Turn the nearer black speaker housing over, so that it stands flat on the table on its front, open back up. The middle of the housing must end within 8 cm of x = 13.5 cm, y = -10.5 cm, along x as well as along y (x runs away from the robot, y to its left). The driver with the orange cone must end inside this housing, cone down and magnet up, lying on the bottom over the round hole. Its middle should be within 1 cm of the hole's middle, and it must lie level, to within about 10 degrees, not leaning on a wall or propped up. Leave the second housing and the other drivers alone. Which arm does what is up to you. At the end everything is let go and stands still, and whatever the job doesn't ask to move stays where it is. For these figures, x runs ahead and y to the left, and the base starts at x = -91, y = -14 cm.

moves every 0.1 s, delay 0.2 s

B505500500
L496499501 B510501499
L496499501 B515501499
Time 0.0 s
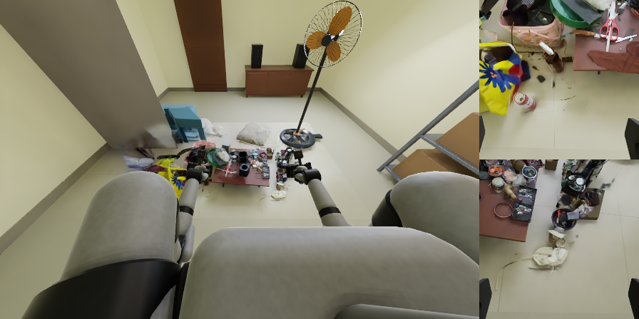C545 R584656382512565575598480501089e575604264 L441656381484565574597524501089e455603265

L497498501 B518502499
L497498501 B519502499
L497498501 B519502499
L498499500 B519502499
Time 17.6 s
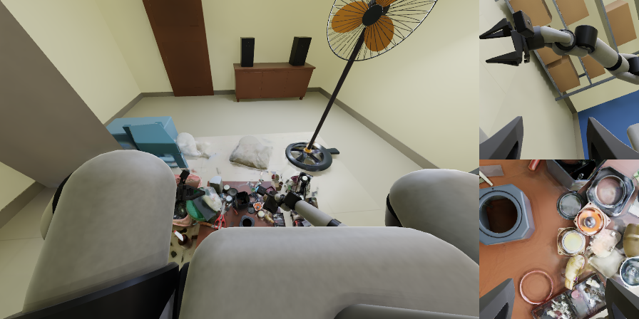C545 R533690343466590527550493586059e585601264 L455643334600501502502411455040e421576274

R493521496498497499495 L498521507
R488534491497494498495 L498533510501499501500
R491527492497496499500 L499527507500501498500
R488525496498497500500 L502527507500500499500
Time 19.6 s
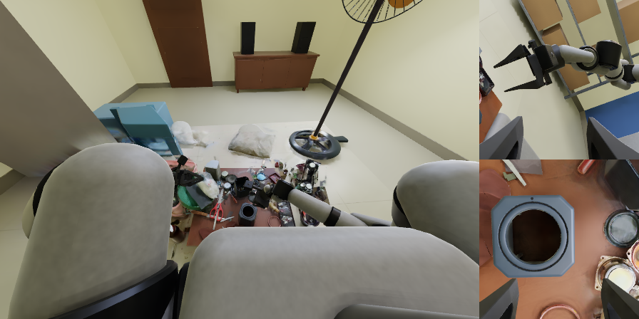C546 R519667334464592515536499593054e590594268 L457627344600501501502411455040e421568276

R502510498e511528509 L498512502
R503510499e508521507 L497511503
R503510498e508521507 L497510503
R504510499 L499510502
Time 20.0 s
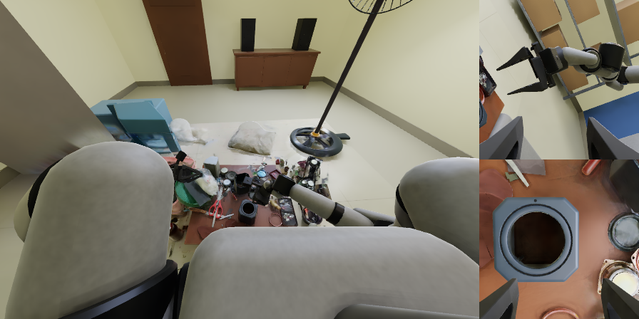C546 R517660333464592514534499594054e591593268 L454622344600500501501410456040e419566275

R504509500 L500512502
R503509499e502508502 L500510501e500511501
R504506498 L500504501
R504503499
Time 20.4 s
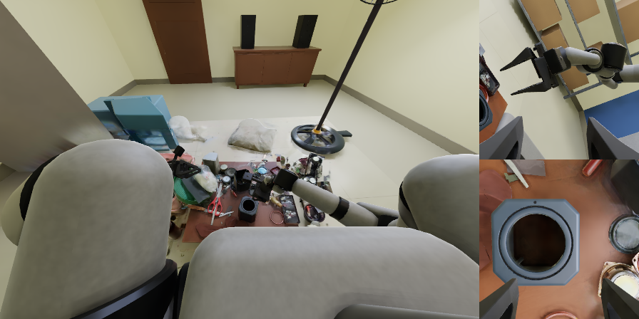C546 R516651334464592514534499594054e592588272 L454614346600500500500411455040e417560276

R505503500
R505503499
R503503500
R502502500
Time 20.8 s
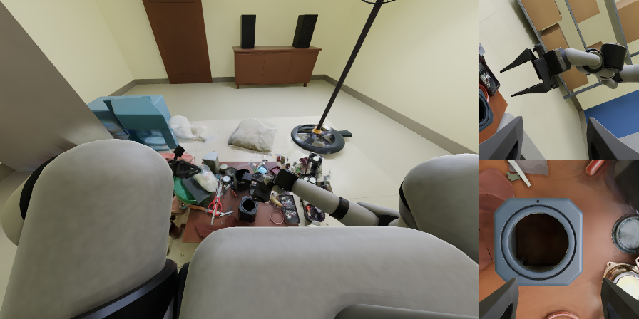C546 R517649335464592513532499595054e594585274 L454612346600500502501411455040e419558275

hold
R501502499
R500502499
hold
L500502500
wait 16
R499507502
R497513504499500500500
R494525508 L500503500
R485529511 L500505500
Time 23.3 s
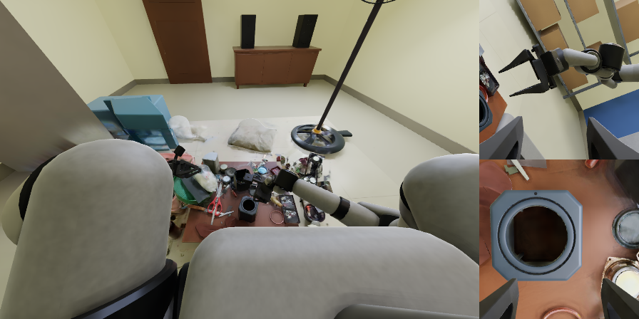C546 R520652335467594512533500594054e593586274 L454611346600499502500411455040e419558275

R486522508 L500505500
R486523506e484508502 L499508500e502503501
R487523506e486511503 L499508500e501505501
R487523506e484509502 L499507501e502504501
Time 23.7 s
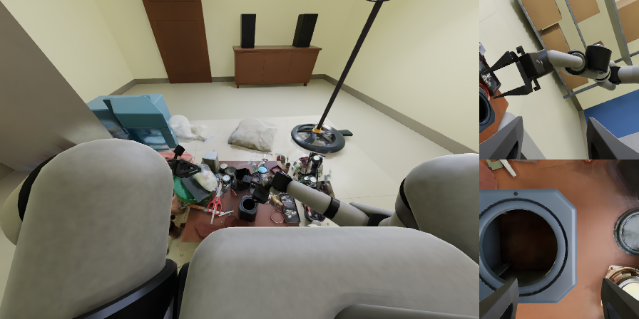C546 R517659338467594512534500594054e589588276 L454612346600499502500410456040e419558275

R487516507e484505501 L499505501
R489507506e488502500 L500503501
R490509504e491507500 L500505501e501506499
R492510503e490503500 L499508499e502503500
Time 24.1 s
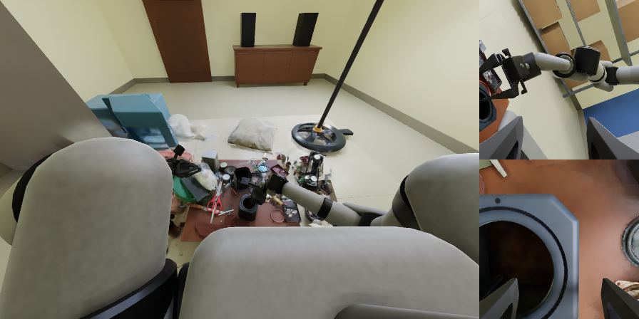C545 R512663343467593512534500594054e583588280 L452609351600499500499410456040e416556281

R491508503e490502500 L499506500
R491505503e490501499 L500504501
R491505504e490501499 L500505500
R492505503e494508500 L499505500
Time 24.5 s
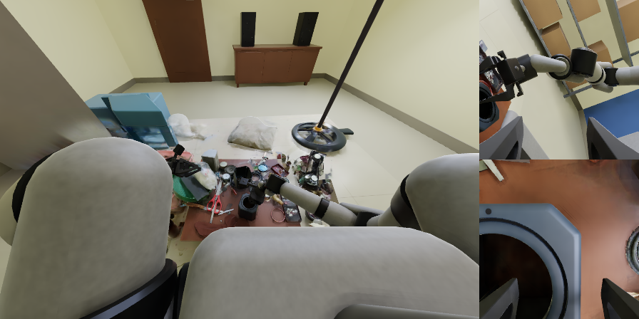C545 R511664344466593512534500594054e581589281 L452609351600499500500410456040e416556281

R492505502e495508499 L499505500
R494507502e494506499 L499506500
R495504501e494501499 L499502500
R496502501e495499499
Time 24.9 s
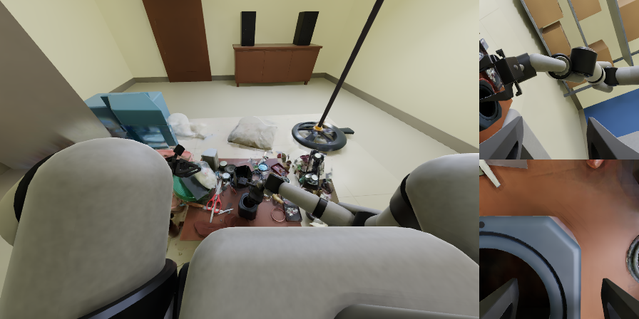C545 R511670342466593512534500594054e582595279 L453616348600500501500410456040e417562278

R497501501e495498498
R497501501e495498498
R497501501e495498498
R497501501e495498498
R497501500e496498498
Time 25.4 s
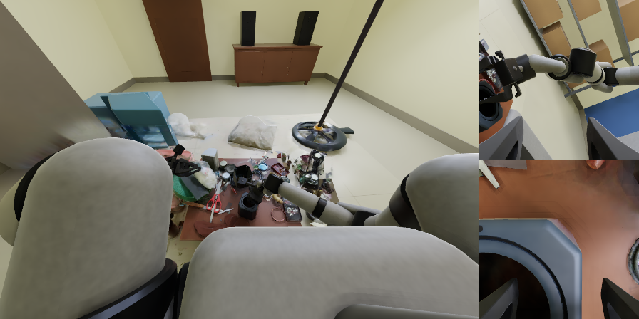C545 R511670342466593512534500594054e581595279 L453615348600500500500410456040e417562278

R498501500e496498498
R498501500e496498498
R498501501e496498498
R498500500e496498498
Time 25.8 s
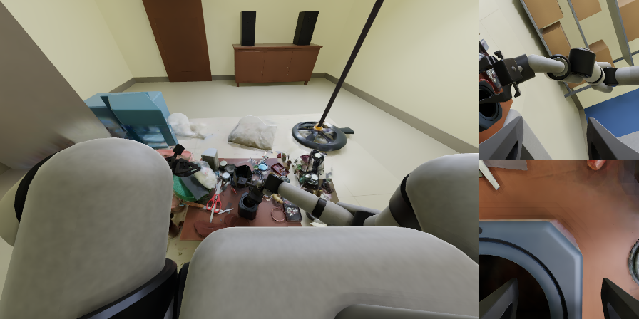C545 R510670342466593512534500594054e581595279 L453615348600500501500410456040e416561278

Re497498498
Re497498498
Re497498498
Re497498498
Re497498498
Re497498498
Re497498498
Re497498498
Re497498498
Re497498498
Re497498498
R501502500e497498498
R501502500e497498498
R501502500e497498498
R501502501500499500460
R501502500500499500460
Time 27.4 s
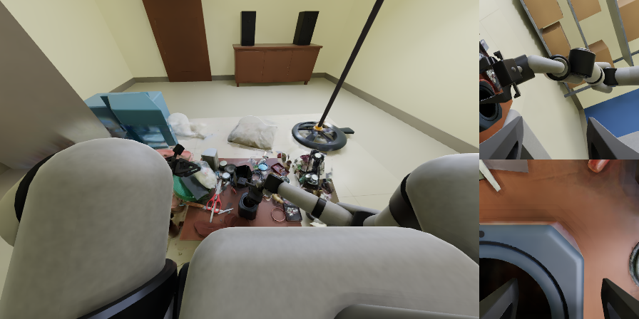C545 R510670342465593512534500594054e581595279 L453614348600499501500410456040e416561278

R500501501500500500461
R501502500499500500479
R501502500500500500478
R501502500500500500478
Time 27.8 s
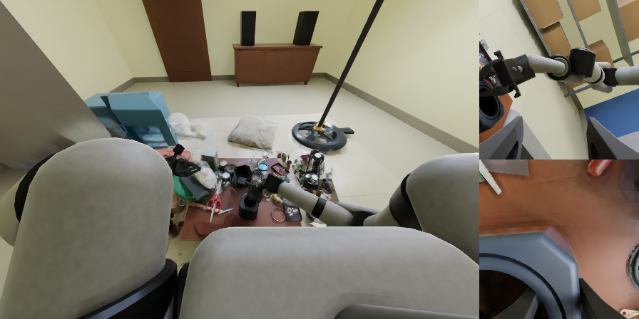C545 R510670343465593512533500594023e581595279 L453614348600499501500410456040e416561278

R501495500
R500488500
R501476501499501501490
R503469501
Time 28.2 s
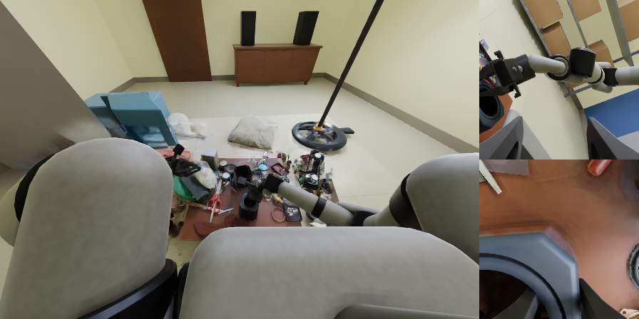C545 R509668343464593512533500594023e582594279 L453614348600499501500410456040e416561278

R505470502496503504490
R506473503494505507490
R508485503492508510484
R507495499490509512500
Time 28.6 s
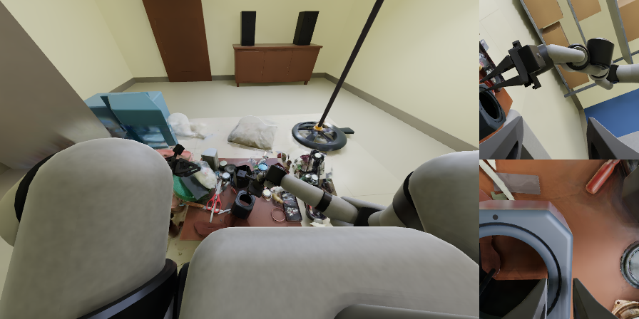C545 R508655344458590510537507593000e584593280 L453614348600499501500410456040e416561278

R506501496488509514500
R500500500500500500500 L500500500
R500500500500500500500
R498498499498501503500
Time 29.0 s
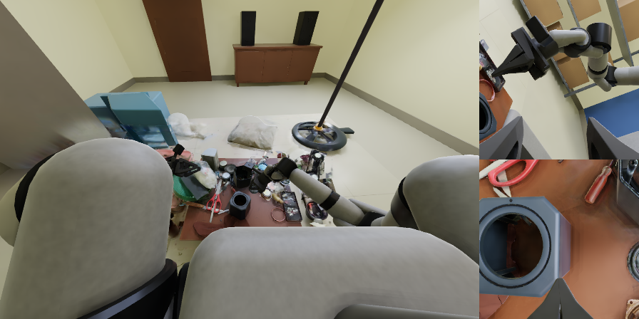C545 R510652345449586506543520588000e585594278 L453614348600499500500410456040e416561278

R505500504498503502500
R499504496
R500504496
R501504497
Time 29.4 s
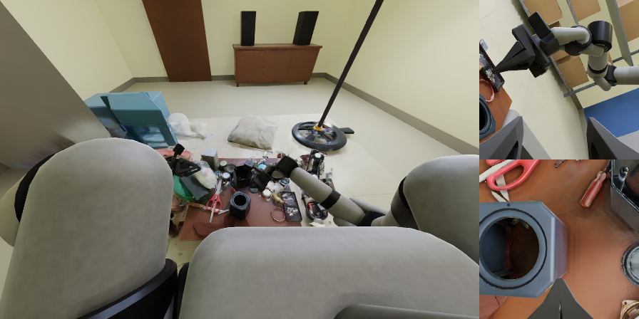C545 R510651346447584506543521588000e585594278 L453614348600499500500410456040e416561278

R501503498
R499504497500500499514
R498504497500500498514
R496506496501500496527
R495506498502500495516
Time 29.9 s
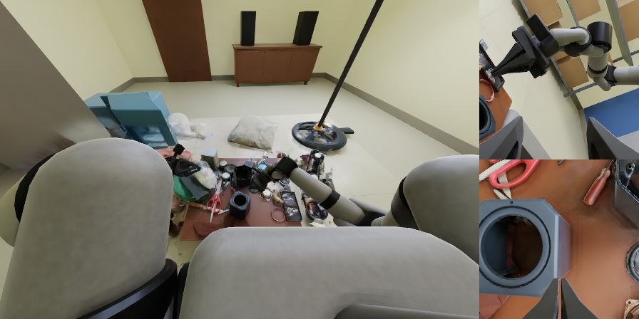C545 R510652344448585505543522587012e585594278 L453614348600499500500410456040e416561278

R490505498503499495523
R489505498503500494516
R489505499504500493516
R488506500504500494508
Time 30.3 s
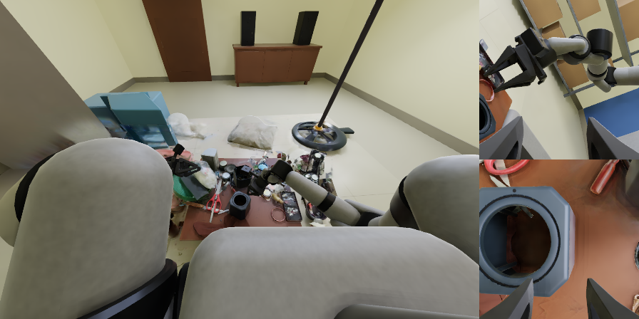C545 R508655341455589506545517588042e583595278 L453614348600499500500410456040e416561278

R487511501503500495500
R487515503502500496500
R487517503
R487515505
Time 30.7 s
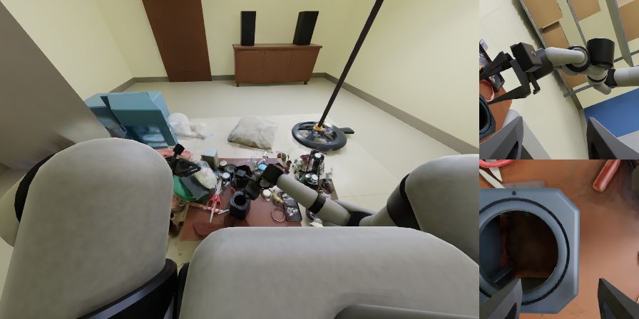C545 R505661340463593508546511588049e578597279 L453614348600499500500410456040e416561278

R488513505
R490509503
R491507503
R491506504
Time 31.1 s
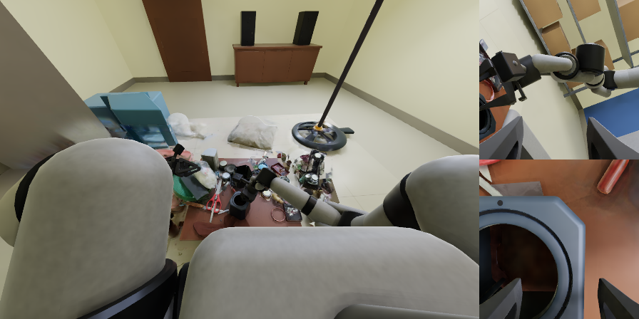C545 R502666341464593508546510588049e574598280 L453614348600499500500410456040e416561278

R492506503
R493506503
R493506503
R494505504
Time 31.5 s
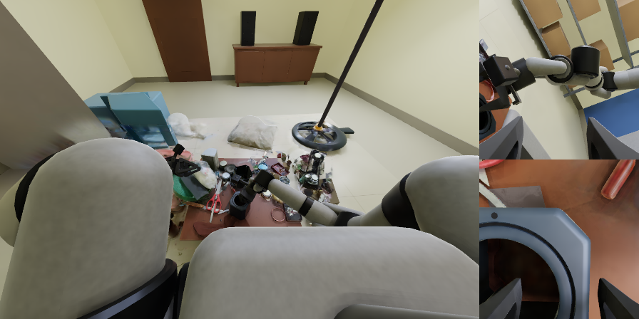C545 R501669341463593508546510588049e572599280 L453614348600499500500410456040e416561278

R494504503
R495502503
R496501503
R497500503
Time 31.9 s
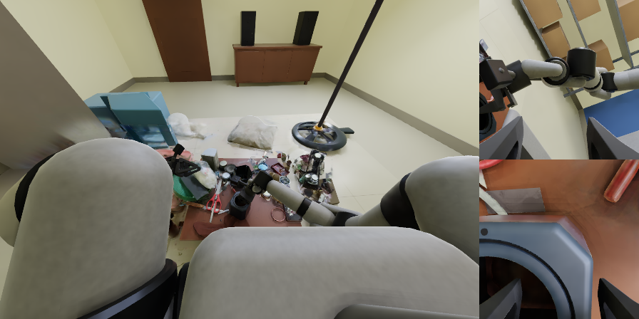C545 R500671341463593508546510588049e571599280 L453614348600499500500410456040e416561278

R497500503
R497500503
R497500503
R497500502
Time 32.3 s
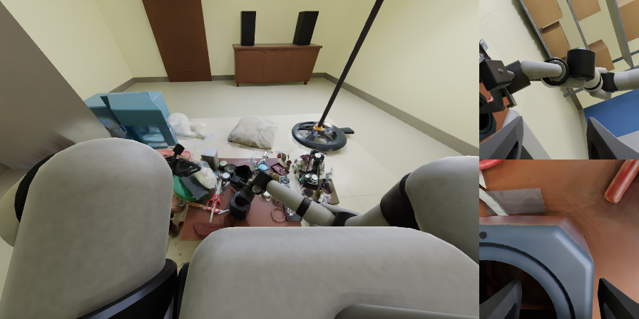C545 R500671342463593508545510588049e571599280 L453614348600499500500410456040e416561278

R497500501
hold
hold
hold
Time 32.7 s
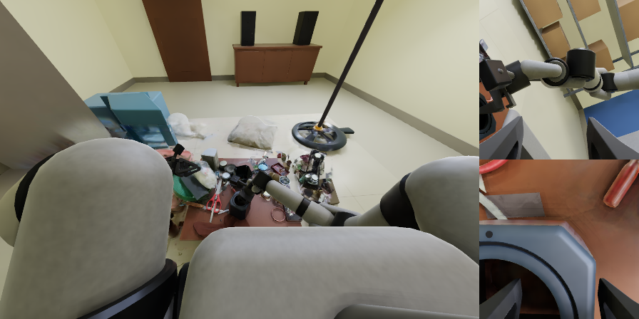C545 R499671342463592509545510589049e570600280 L453614348600499500500410456040e416561278

hold
R500501500501500500460
R500501500500500500460
R501501500500500500465
R500501499500500500477
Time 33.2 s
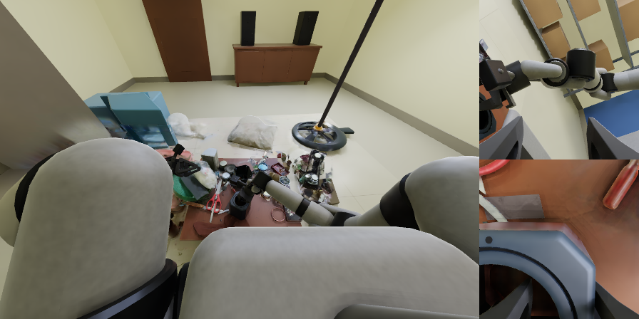C545 R499671342463592510546509589024e570600280 L453614348600499500500410456040e416561278

R500501500500500500477
R501502499499500500477
R501495500
R501488500
R501476500
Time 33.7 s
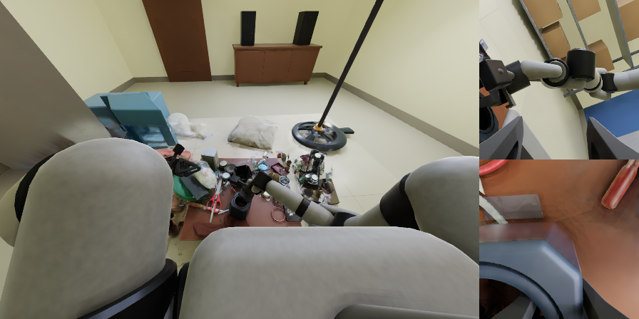C545 R499670342463592510546509588024e570599280 L453614348600499501500410456040e416561278

R503468501499501501490
R508470502497503505490
R511475502495505507490
R515486503493508510490
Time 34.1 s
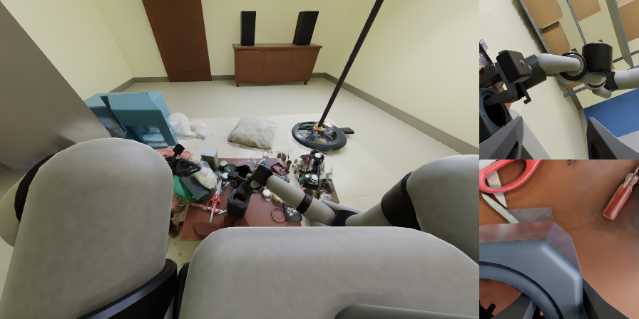C545 R496658342458590508546514588024e572599280 L453614348600499501500410456040e416561278

R512494498490508513490
R513501497489509514490
R511499499490508514490
R509497500490508515490 L503503499499499500500
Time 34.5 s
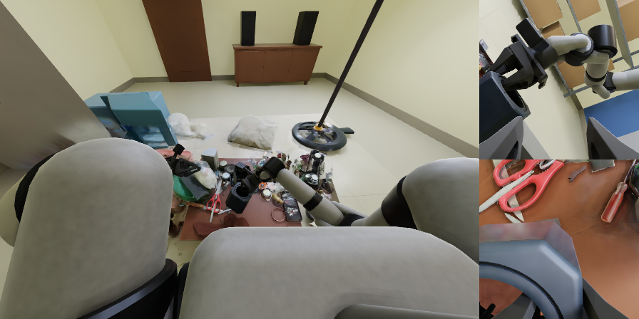C545 R501652344444583504553532579024e575600277 L453614348600499501500410456040e416561278

R509497499490508515490 L505505499498498500500
R509497500490509515490 L511512496495496501500
R506495500491509516490 L516517494493494501500
R506494501491509516490e500507490 L521522491490493501500
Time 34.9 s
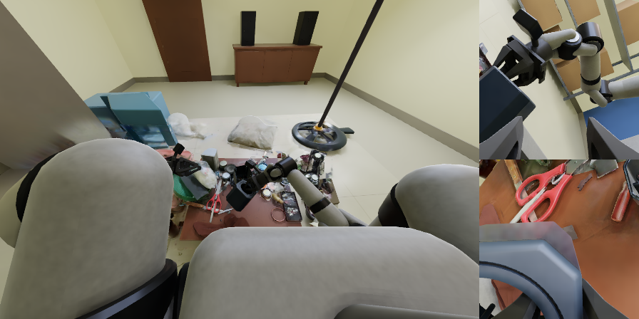C545 R505650345428570501553553566024e575604272 L454614349600499504501410457040e416561277

R502491502491509517490e498506492 L523524490489491501500
R504492503491509516490 L524524490489491501500
R507494504491509516490 L524524489489491502500
R503493501490508517490 L524524490489491502500
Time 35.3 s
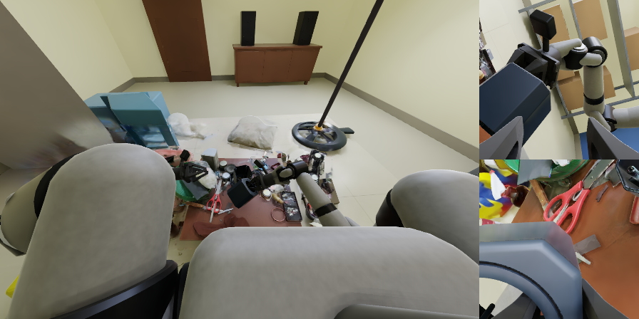C545 R508647346415553505548571552024e574606268 L464621347599500517505405470040e414563273

R502493502490509517490 L524523490489492501500
R503492503490509517490 L524523491489492501500
R503492501490508517490 L523522491490492501500
R501495500494505511490 L515515493494495501500e500510492
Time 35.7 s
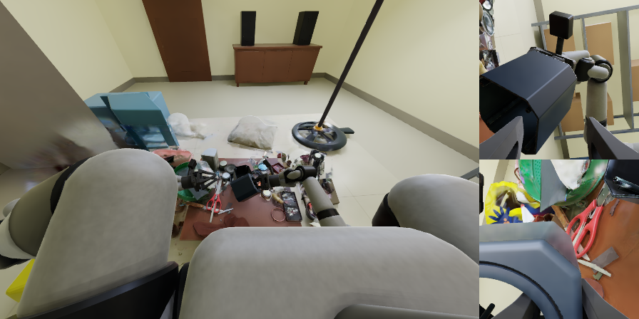C545 R510645347407534510535586536024e571609265 L473629344596505528509401486040e413565269

R501494501494506511490 L512514494495495501500e500509493
R502492502493506513490 L512514495494495501500
R502494503494505511490e498502499 L511511496495496501500
R502494502493506512490e498503498 L509510496497497500500
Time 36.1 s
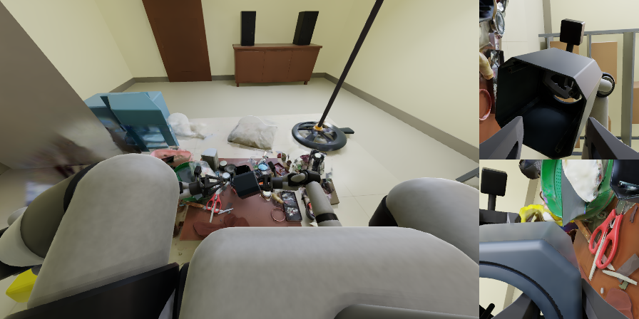C545 R512642348403520516524594524024e568610263 L479633342593509535511401496040e413567267

R506494503492508513490 L508509496497498500500
R506498503494506509490 L506507496
R501498500495504509490 L505504497
R501493502494505511490 L504503498
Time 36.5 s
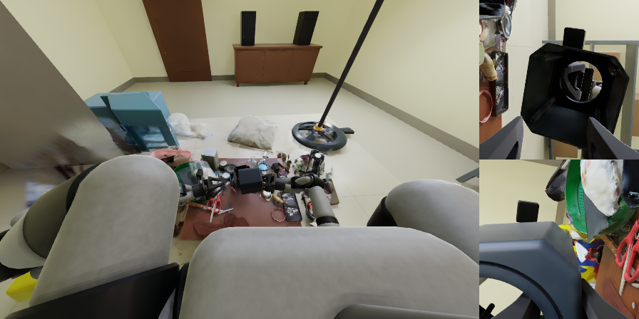C545 R515641349403508524512598514024e565611262 L481636342592510538511401500040e413568266

R504493503494506511490 L503503498
R502495502494506511490e495503497 L503503498
R501494502494506512490e495503497 L503503498
R504498502495504508490 L502503499
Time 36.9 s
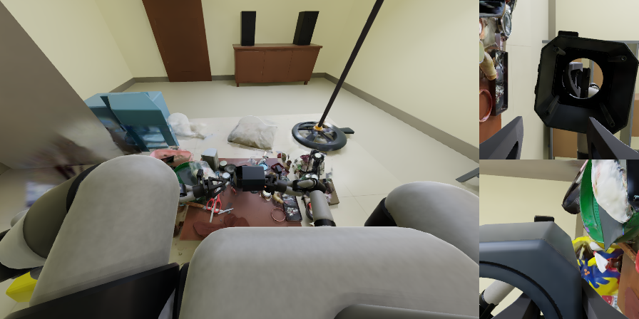C545 R515638350405496531498600505024e562612261 L481635341592510538511401500040e413568266

R504499502497503505490 L502502499
R499497501499501503490 L502502500
R498498500 L501502500
R499499500
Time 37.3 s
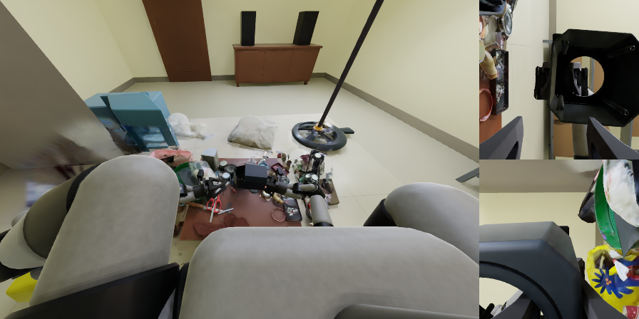C545 R516638350407491535491600501024e561613261 L481636341592511538511401500040e414568266

L499502500
L499502500
L499502500
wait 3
L506502502
L512503504501500500500
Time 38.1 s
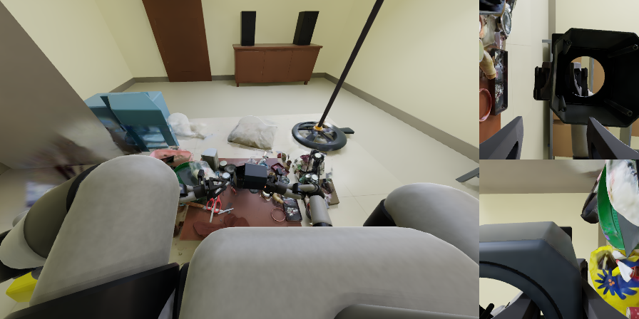C545 R516638350407490535490599500024e560613261 L482636341592510538511401500040e414569266

L524505509502501500500
L532506512503502500500
L526504509
L522503509
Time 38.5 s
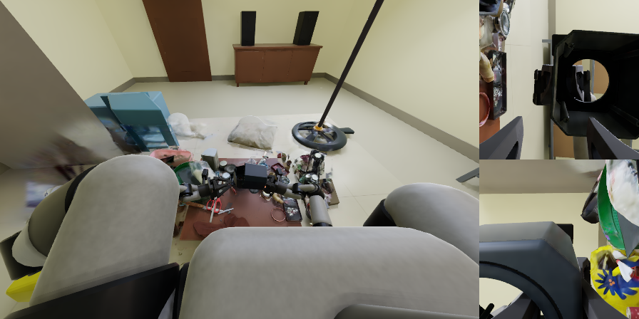C545 R516638350407490535490599500024e560613261 L490637343593510536511401499040e416572268

L518504510
L521503510502501500500
L518502508
L510502507
